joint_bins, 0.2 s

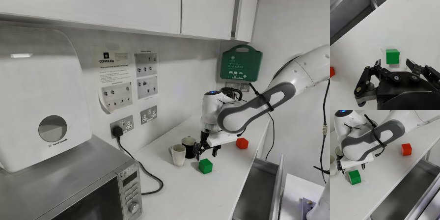R joints 11 1 5 -129 0 130 46, 501 146 71, 0 0 -100, 49 87 0, 88. Camera 238 785 585, 60 -72 -35, -77 -63 -1

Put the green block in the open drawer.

128 132 128 127 127 133 129 226
